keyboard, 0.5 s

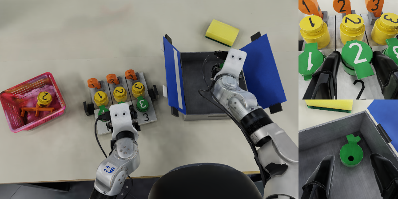R 238 638 394, 27 58 77, 94 1 -34, 47. L -76 636 256, -14 45 88, 99 -1 17, 36. Camera 682, 0 91 41, 100 0 0

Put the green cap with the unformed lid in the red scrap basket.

R> a1 L> x36
